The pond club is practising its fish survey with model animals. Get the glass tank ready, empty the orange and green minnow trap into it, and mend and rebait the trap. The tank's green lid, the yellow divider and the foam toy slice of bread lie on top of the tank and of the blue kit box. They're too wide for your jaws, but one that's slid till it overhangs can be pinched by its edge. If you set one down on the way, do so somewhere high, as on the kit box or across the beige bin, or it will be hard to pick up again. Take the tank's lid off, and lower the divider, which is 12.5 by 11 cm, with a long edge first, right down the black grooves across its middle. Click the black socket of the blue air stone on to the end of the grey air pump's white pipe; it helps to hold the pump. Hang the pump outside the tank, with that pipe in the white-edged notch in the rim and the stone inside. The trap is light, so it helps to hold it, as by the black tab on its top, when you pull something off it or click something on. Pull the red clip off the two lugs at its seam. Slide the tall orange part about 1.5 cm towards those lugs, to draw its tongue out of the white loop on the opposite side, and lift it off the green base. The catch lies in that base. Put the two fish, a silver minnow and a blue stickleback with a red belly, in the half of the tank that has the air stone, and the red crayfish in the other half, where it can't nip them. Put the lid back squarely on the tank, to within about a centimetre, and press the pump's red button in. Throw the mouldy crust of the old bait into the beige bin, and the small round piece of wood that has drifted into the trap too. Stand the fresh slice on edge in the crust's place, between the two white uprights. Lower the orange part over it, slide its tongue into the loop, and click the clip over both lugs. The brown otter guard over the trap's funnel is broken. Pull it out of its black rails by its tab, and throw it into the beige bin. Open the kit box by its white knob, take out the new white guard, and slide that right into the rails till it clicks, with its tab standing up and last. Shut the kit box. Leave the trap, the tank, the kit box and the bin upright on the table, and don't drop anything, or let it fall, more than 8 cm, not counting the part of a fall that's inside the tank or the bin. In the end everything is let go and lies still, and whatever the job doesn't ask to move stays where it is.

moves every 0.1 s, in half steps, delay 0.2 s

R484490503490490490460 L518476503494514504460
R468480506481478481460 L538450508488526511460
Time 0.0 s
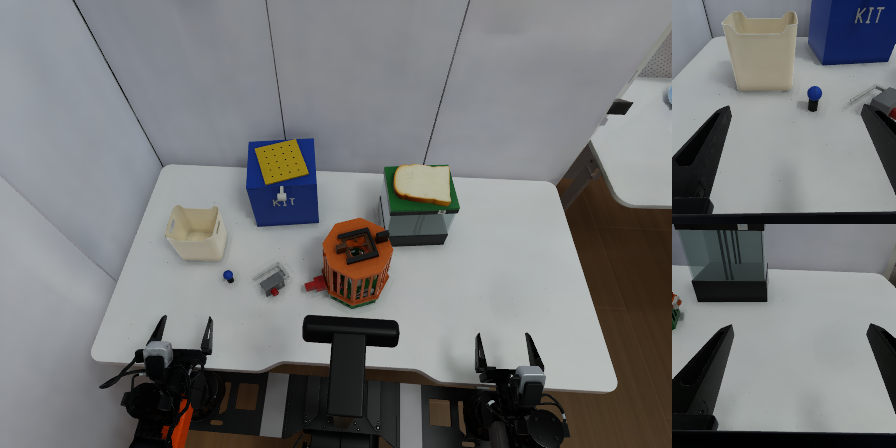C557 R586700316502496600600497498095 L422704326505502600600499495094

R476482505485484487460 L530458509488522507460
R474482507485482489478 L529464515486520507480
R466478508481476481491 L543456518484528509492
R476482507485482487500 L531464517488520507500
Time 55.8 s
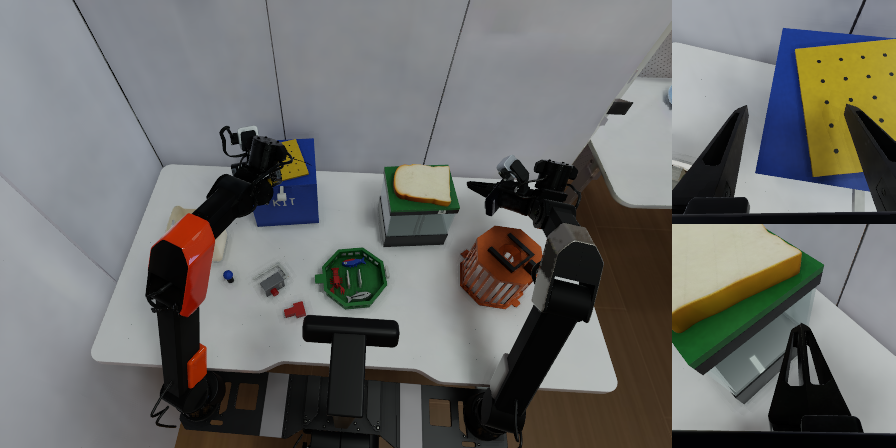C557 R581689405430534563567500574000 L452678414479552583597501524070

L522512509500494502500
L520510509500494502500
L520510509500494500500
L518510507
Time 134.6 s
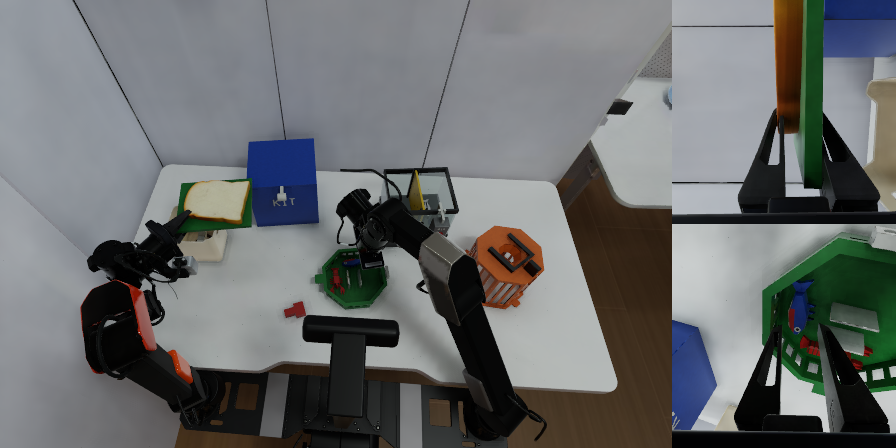C557 R517718370489597523519525405025 L421681377555500583501600500018

R494518496496504500500
R496512496
R498508496
R498502496
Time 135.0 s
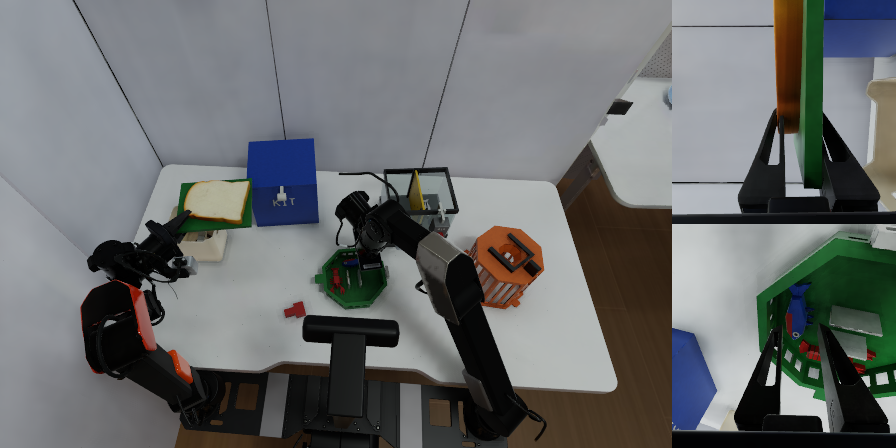C557 R516720370489597521517523404025 L421681377555500583501600500018

R496502496
R496502496
R496500496
hold
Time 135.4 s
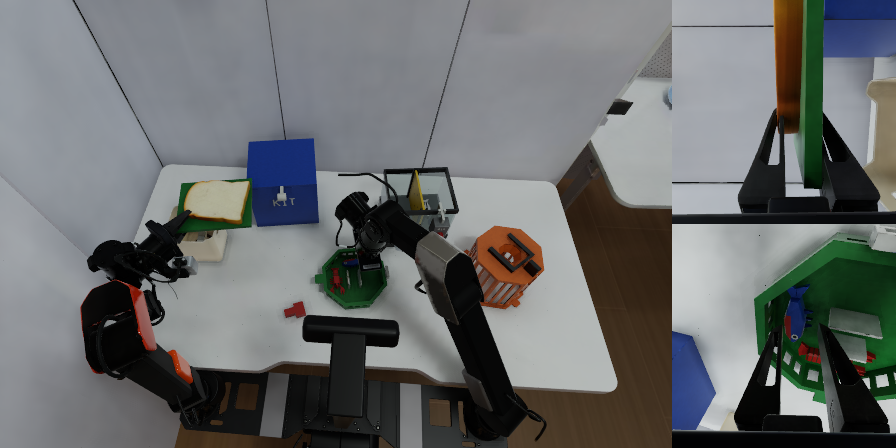C557 R516721370489597521517523404025 L421681377555500583501600500018

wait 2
R504512506500496498500
R509522512500492498500
R508518510500494498500
R506520508
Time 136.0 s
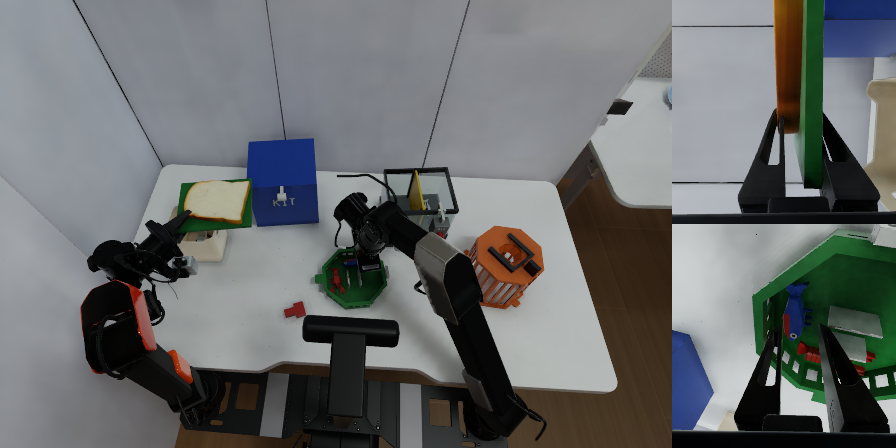C557 R516722370489597521519523404025 L421681377555500583501600500018

R502518508
R502520508
R504512506
R504510506
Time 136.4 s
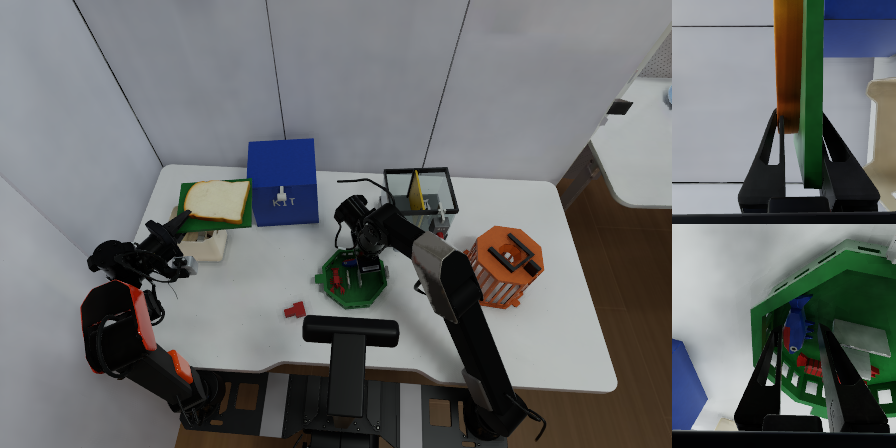C557 R516726371489597521520523405025 L421681377555500583501600500018

R504512506
R504516506
R504516506
R502510506
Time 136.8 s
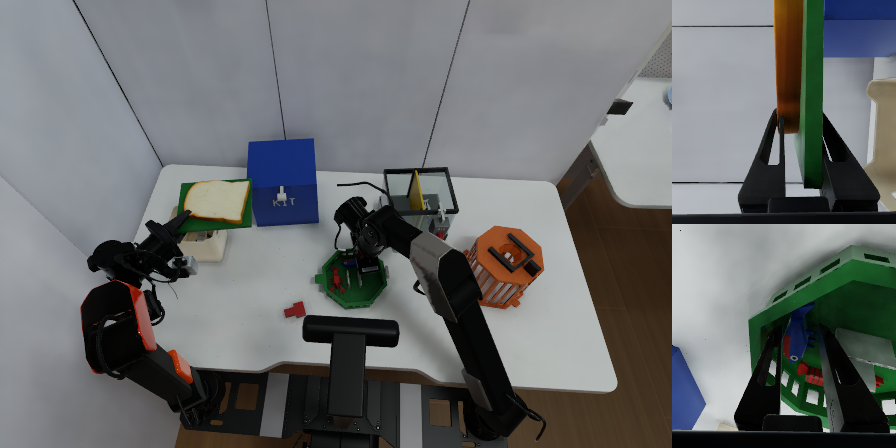C557 R516728372489597521520522405025 L421681377555500583501600500018

R504504506500500500475
R504502504500500500475
R504500504502500500488
R502500504502500500488
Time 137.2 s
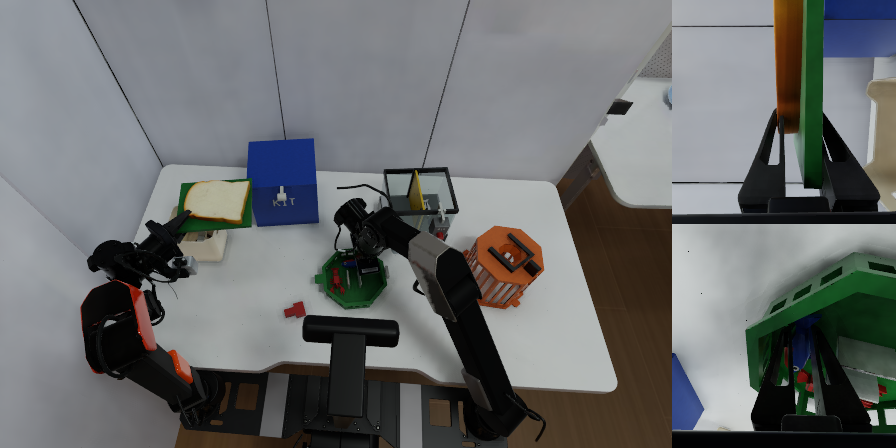C557 R516730372489597520520522405013 L421681377555500583501600500018

R502500502500500500488
hold
hold
hold
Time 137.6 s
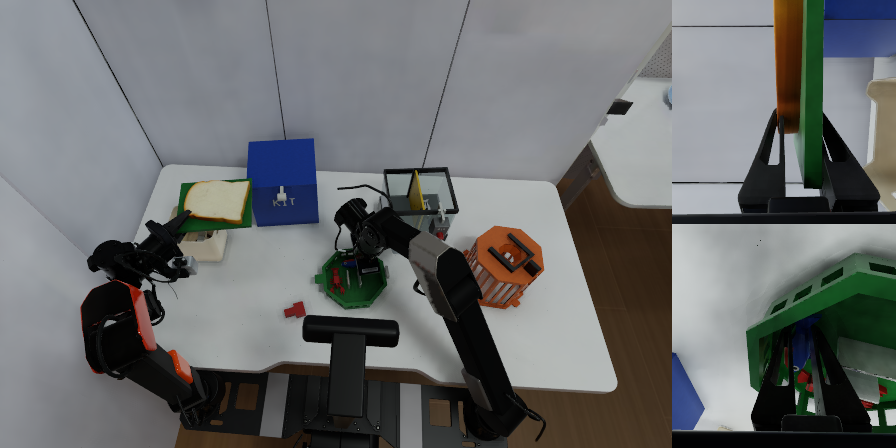C557 R516730372489597521520522405013 L421681377555500583501600500018

hold
R504452490502498500490
R507404480502496500490
R519382475512484497490
R531380478524472497490
R541392472524468493490
R547404472522470491490
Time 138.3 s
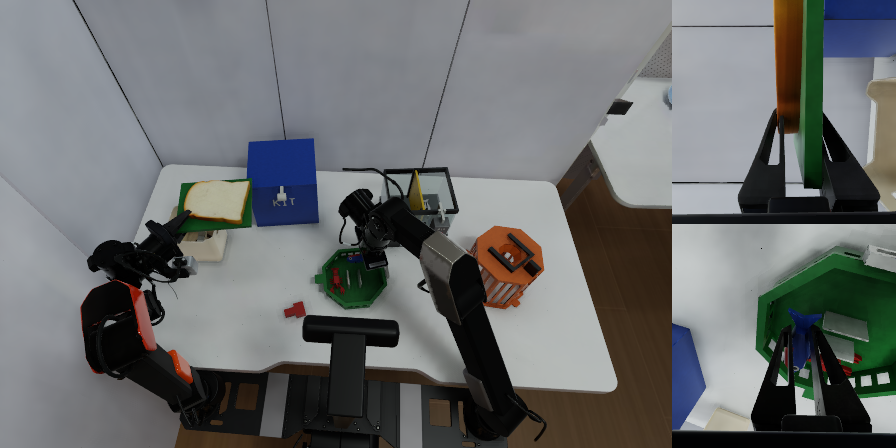C557 R520712369490596525531527409013 L421681377555500583501600500018

R545406474522470493490
R543404474524470495490
R545402474524470493490
R547404472522470493490
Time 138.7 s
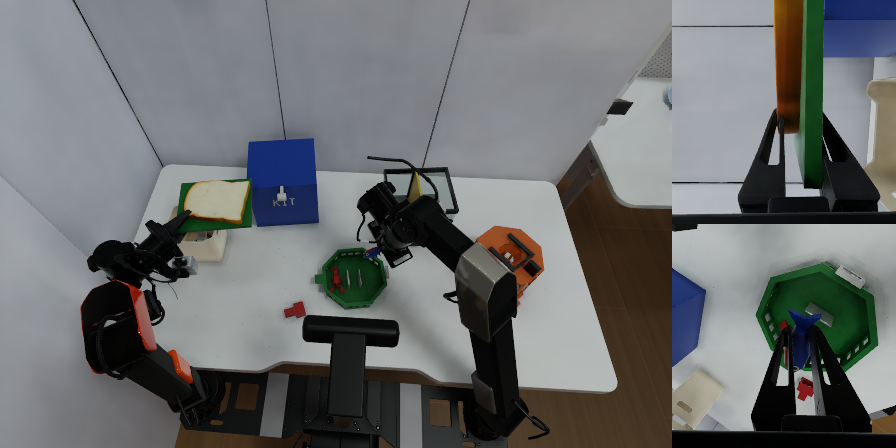C557 R529694364489592537554537424013 L421681377555500583501600500018

R545408478522472493490
R545412484524472493490
R544424496522470491490
R542436506521472489490
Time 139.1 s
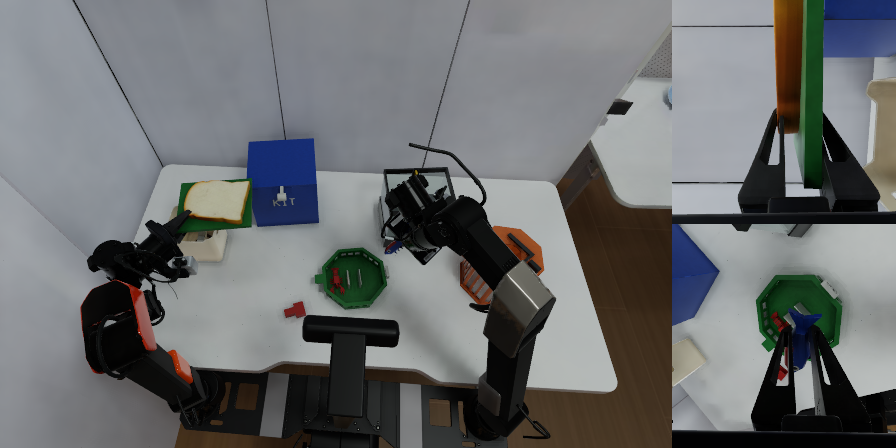C557 R538678360486587547572541444013 L421681377555500583501600500018

R539456528521474487490
R538472542519474483490
R537492558515480481490
R533508564513482481490
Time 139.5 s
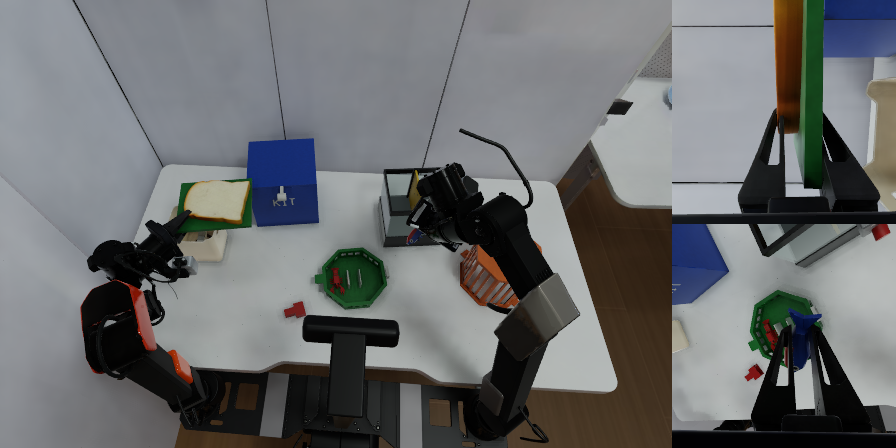C557 R546669364485582555587538468013 L421681377555500583501600500018

R523516553509488486490
R522520551507490486490
R523524559509488484490
R525528567509490482490
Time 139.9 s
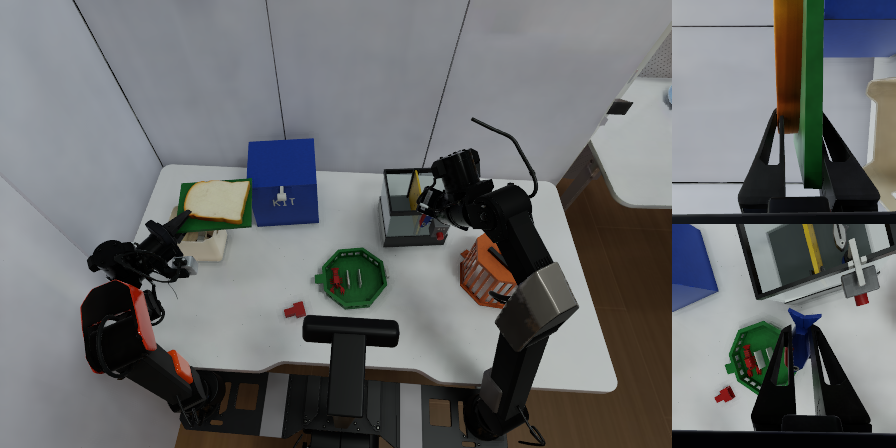C557 R551670374488579560593530480013 L421681377555500583501600500018

R516522541503494488490
R514520541506492490490
R517520555509488486490
R523524565509488484490
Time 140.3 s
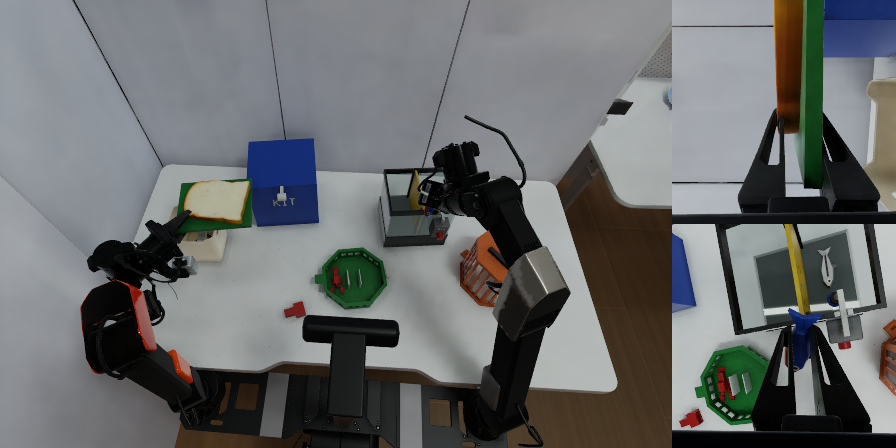C557 R555675385492577563597520489013 L421681377555500583501600500018

R514522543503494488490
R514524541504494490490
R515524553509488486490
R521526565511486483490
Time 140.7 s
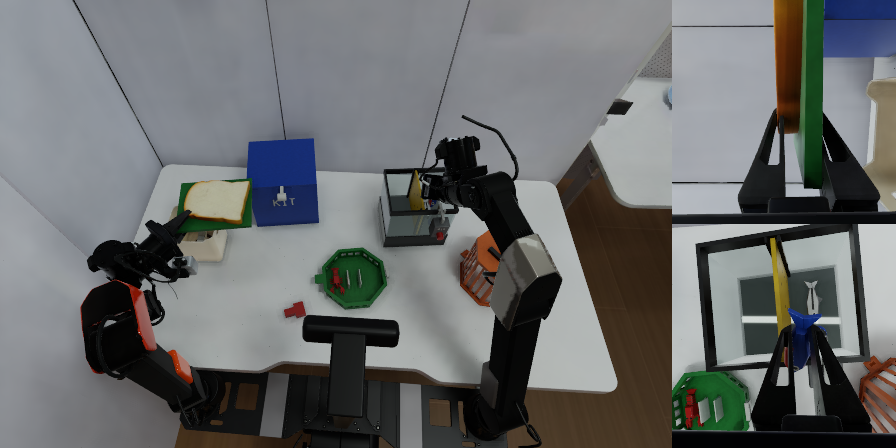C557 R558680396495575566600509498013 L421681377555500583501600500018

R512522539504492490490
R505536524500498498490
R501540520502498498490
R503540516504498498490
